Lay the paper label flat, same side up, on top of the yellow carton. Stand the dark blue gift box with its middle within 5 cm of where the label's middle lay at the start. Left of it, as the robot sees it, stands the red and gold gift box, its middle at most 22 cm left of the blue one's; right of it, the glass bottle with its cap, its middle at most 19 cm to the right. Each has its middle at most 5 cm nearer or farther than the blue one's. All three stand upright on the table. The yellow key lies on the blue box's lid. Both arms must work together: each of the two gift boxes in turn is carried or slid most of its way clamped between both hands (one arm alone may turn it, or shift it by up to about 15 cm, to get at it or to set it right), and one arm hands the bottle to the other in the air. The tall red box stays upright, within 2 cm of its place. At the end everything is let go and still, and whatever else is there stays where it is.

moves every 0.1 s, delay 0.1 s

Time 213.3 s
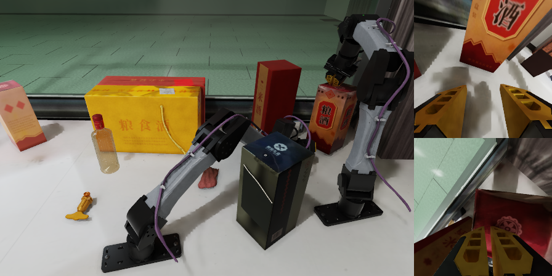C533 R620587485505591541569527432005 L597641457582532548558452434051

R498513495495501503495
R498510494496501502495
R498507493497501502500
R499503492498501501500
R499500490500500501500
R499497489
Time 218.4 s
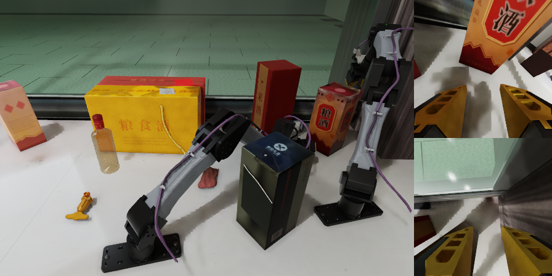C533 R652595503504590544600499493040 L597641457582532548558452434051

R501508499498497498500 L502498501502500499500
R503515499496494497500 L505496503504499498500
R505523499494490495500 L508494505506499497500
R507528500493487493500 L511492506508499496500
R507535499491484492500 L512492509510498496500
R507538499490482491500 L513492508511498496500
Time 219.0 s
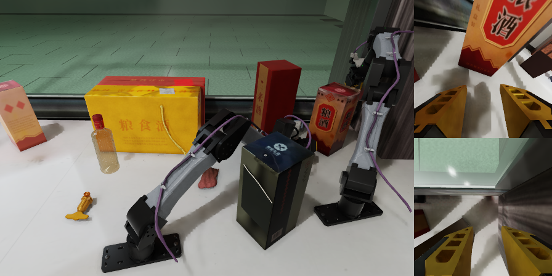C533 R653600503503591541600495503040 L599640458582529549557453433051

R506540497489481491500 L514492507511498496500
R504540496489480491500 L515491505511499496500
R500541494488479492508 L516491505512499496500
R497542493488478492508 L515490506512498495500
R494544494487478494513 L514491506512498495500
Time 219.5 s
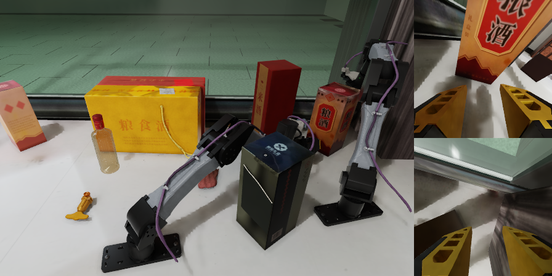C533 R653614502500595531596491528045 L603638461583521552556458428051

R492547493486478495509 L513492506512498495500
R486549493486480500513 L513493506511498496500
R481551489485481505509 L513494505509498497500
R484537489488486505505 L510495503507498498500
R484534488489490510500 L510497503505498499500
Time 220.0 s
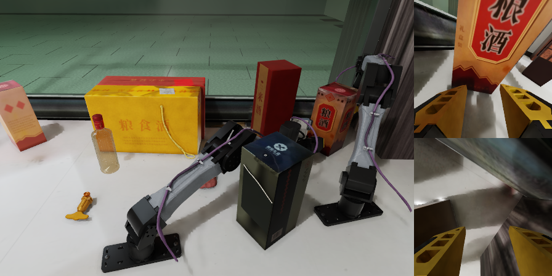C533 R651630501496598517586495550064 L607636464583512554555463425051

R483531487489493513500 L510501503503498500500
R479523485491495513500 L510503504
R475513484494496510500 L509508503500499503500
R474501482496498507500 L507511501500499504500
R474496481497499505500 L505513499499499504500
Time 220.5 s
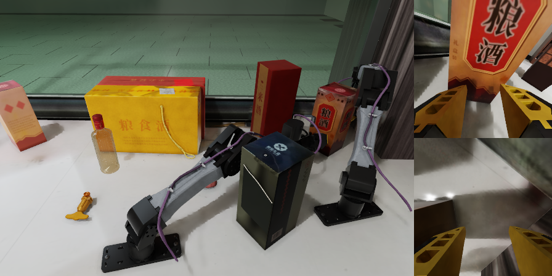C533 R647642499484598508582509556064 L610633465583508555554464424051

R477484485500499503500 L504515499499499504500
R477477489501499502500 L505515500499498503500
R479478490501499502500 L505514501500498503500
R480483488498500503500 L504513500499498503500
R480486486496500505500 L503513499499498503500
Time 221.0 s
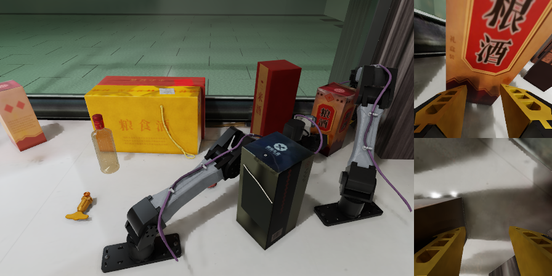C533 R643642495481598506581512557064 L611634466583509556555464424051

R480486485496500505500 L502511499500499503500
R479486483495500505500 L502511499500499503500
R477486481494500506500 L502512499500499503500
R477486479493500506500 L502512499500499503500
R478485479493500505500 L502511499
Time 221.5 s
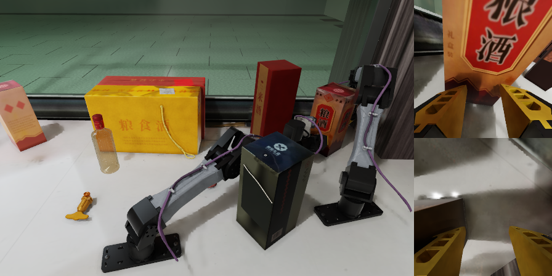C533 R641642495480598506581513558064 L611635466582510556556464425051

R480485480493501504500 L502510499
R482485481494501504500 L502509499
R483486481494501504500 L502509499
R483485482494501504500 L502509499
R483486482494501504500 L501508499
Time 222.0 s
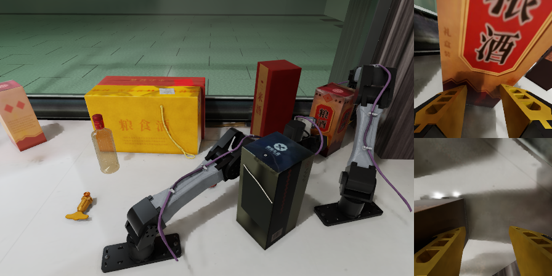C533 R640642495479598505580515558064 L611636466582511556556465425051

R483486482494501504500 L501508499
R483486482494501504500 L501508498
R483485482494501504500 L501508499
R483486482494501504500 L501508498
R483486482494500504500 L501508498
R484487482494500504500 L500508498
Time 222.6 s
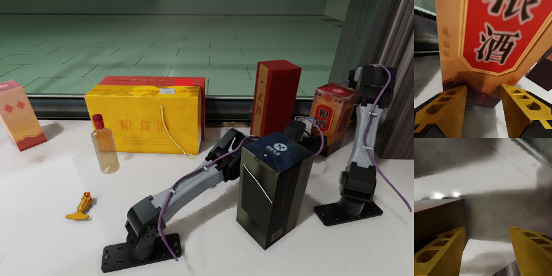C533 R640642495479598505581514558064 L611636467582510557557466425051

R484487482494500504500 L500508498
R484487482494500504500 L500508498
R484487482494500504500 L500508498
R483487482494500504500 L501508498
R484488482494500504500 L500508499
R485493483493500504500 L500507499
R486498482492500505500 L499506500
R486501482492500505500 L499506500
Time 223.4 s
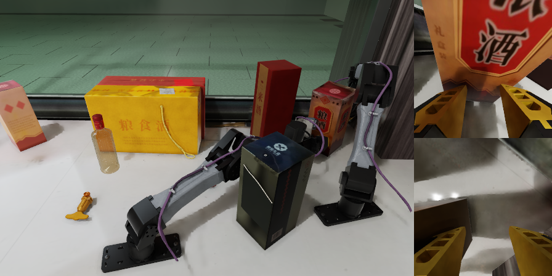C533 R639638495480598508581512558064 L612637466582511557557466425051

R487501482492500505500 L499506501
R487501482492500505500 L499506500
R487502483492500505500 L499505501
R487502483492500505500 L499506501
R486502483492500505500 L498500500500500500500
R484503483492500505500 L496495500500500499500
R481505483492500505500 L492488501501501497500
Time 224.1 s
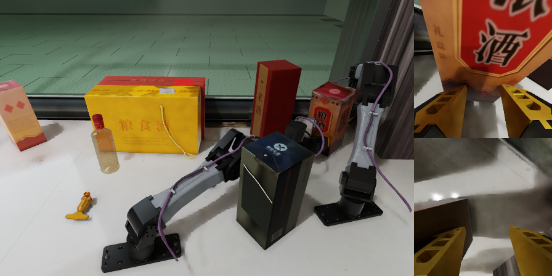C533 R639638495480598508581512557064 L612637466582511557557466425051

R478507483492500505500 L488481501502503497500
R471511481492501506500 L478472503503503496500
R468514481494502506500 L472451506506503492500
R467514480495502505500 L467442504506504490500
R467513481496502505500 L467440503507503489500
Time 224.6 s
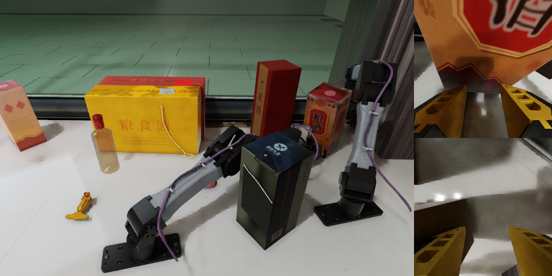C533 R633639491477597506581515556064 L606645463583518553556466424051

R470512483496501505500 L472439502508503488500
R474510483496500505500 L478439502508502488500
R478509484496500504500 L482438501508501488500
R479508485496500504500 L484438501508501488500
R481507486496499504500 L486439502508501488500
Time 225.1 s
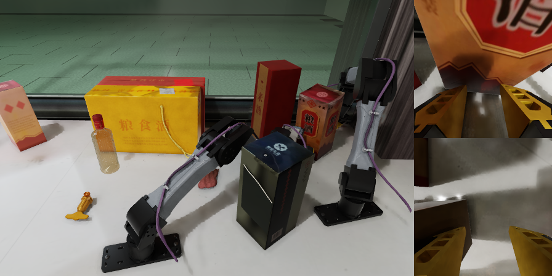C533 R625641486475597507582517555064 L598646459584520550554466423050

R484506488496499504500 L490438505509500488500
R486506488497499504500 L490438505509500488500
R485506488497499504500 L490438504508500488500
R484506487497499504500 L489438503508500488500
R485505489497498503500 L490438504508500488500
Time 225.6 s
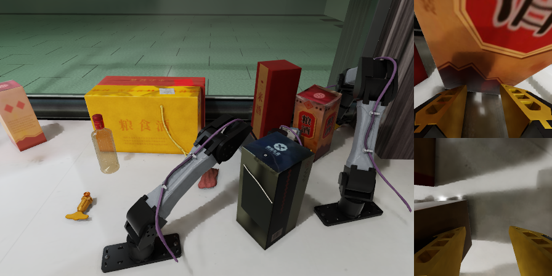C533 R622641484474596508581517556064 L595646457584521549554466423050

R487505490496499503500 L492437506508500487500
R490505492496499503500 L494437508509500487500
R492506492496500503500 L495437509509500487500
R492506492496500503500 L496437509509500487500
R492506492496500503500 L495437509509500487500
R492506492496499503500 L495437509509499487500
R492506492496499503500 L495437509509499487500
R493506492496499503500 L496437509509499487500
R493506492496499503500 L496437509508500487500
R493506492496499503500 L496437508508500487500
R493506492496499503500 L496437509508500487500
R493506492496499503500 L496437509508500487500
R493505492496499503500 L496437509508500487500
R493505493496499502500 L496437509508500487500
R493505493496499502500 L496437509508499487500
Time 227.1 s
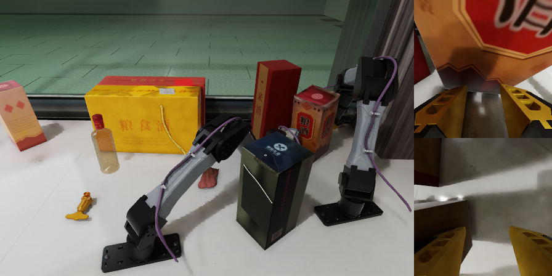C533 R620641483473596508581518556064 L593646456584521549554466423050

R493505493496499502500 L496437509508499487500
R494505493496500502500 L497438509509499488500
R495505493496500502500 L498438508509499488500
R495505493496500502500 L498438508509499488500
R495505493496500502500 L498438508509499487500
R495505493496500502500 L498438508509499487500
R495505493496500502500 L498438508509499487500
R495505493496500502500 L498438508509499488500
R495505493496500502500 L498438508509499488500
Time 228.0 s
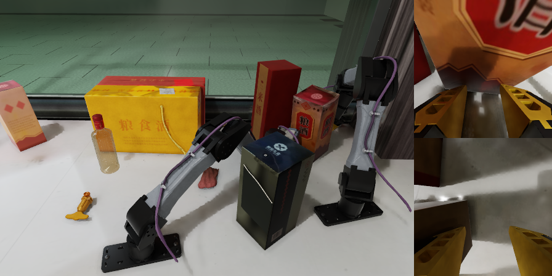C533 R620641483473596508580518556064 L593646456585522549553466423050

R496504494497500501500 L499439508509499488500
R496504494497499501500 L500439508509499488500
R497504494497499501500 L500439509509499487500
R497503495497499501500 L500439509509499487500
R495506492497499501500 L500440505509499488500
R493508490497499502500 L499442501508500488500
